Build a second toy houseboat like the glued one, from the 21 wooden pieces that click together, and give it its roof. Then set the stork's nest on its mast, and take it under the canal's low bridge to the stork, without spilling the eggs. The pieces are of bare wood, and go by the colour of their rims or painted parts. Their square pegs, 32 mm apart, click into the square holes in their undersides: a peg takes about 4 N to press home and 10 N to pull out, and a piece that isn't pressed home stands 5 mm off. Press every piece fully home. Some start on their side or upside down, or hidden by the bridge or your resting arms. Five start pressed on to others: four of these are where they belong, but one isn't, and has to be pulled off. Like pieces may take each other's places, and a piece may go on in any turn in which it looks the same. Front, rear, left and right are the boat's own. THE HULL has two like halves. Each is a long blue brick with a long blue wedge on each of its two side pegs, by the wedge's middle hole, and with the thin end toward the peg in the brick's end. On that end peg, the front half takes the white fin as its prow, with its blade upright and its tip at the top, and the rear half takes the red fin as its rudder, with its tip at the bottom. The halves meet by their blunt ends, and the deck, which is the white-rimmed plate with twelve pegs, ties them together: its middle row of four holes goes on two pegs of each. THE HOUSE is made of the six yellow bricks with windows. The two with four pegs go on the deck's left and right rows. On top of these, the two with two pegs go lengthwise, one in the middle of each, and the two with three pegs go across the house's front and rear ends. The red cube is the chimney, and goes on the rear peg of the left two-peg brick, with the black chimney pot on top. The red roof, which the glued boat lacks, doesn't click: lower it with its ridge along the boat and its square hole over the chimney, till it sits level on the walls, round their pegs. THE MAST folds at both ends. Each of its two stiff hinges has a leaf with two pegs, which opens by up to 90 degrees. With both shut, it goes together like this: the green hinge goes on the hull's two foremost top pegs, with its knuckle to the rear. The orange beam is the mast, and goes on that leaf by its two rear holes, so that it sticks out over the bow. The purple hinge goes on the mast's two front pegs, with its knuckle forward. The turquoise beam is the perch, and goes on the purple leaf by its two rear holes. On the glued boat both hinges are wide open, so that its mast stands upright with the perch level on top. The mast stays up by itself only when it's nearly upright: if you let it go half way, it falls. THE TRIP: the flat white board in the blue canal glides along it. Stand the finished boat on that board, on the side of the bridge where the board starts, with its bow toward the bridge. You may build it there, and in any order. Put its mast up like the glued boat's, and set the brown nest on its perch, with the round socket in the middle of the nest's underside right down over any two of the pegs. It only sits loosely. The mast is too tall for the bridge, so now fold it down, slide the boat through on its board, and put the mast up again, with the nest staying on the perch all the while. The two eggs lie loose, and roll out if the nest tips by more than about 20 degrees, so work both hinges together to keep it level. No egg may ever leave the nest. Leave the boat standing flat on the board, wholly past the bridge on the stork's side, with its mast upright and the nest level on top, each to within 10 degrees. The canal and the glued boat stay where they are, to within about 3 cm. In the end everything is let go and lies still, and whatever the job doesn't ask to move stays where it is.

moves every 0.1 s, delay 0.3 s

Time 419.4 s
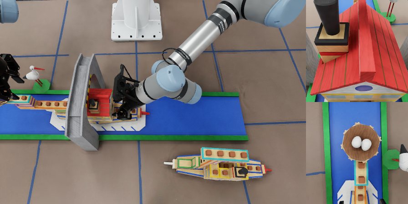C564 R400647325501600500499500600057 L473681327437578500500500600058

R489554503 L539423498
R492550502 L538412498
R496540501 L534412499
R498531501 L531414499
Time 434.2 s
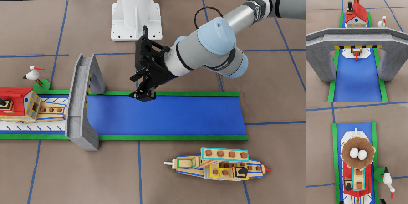C564 R376608325501600500500500600057 L491639327437578500500500600058

hold
hold
hold
hold
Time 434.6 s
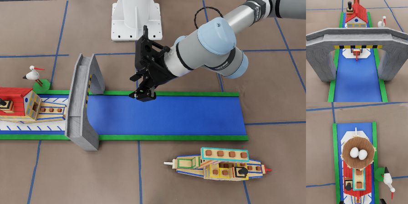C564 R376608325501600500500500600057 L491639327437578500500500600058

done
